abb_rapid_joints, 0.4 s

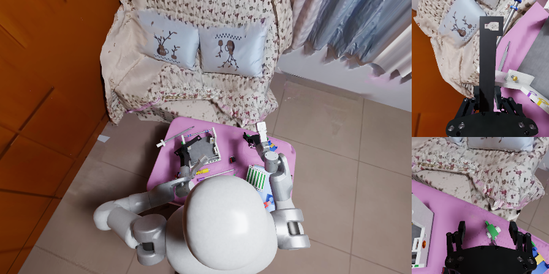R joints -6 20 -2 -126 26 62 -10, 466 -236 227, 82 9 -57, 12 -99 1, 69. L joints -30 47 83 -121 -34 55 63, 421 143 177, 93 2 -36, -31 -47 -82, 23. Camera 46 33 1262, 37 -1 -93, -7 -100 -2
T_ROB_R: MoveAbsJ [-6.3,19.8,-1.8,-126.0,26.4,61.9,-10.4], vmax, fine, tool0;
T_ROB_R: g_MoveTo 69.4;
T_ROB_L: MoveAbsJ [-30.4,47.0,82.9,-121.2,-33.8,54.7,62.5], vmax, fine, tool0;
T_ROB_L: g_MoveTo 23.5;

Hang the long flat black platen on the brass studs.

T_ROB_L: MoveAbsJ [-31.7,35.7,92.5,-106.3,-18.9,57.5,64.4], vmax, fine, tool0;
T_ROB_L: g_MoveTo 0.0;
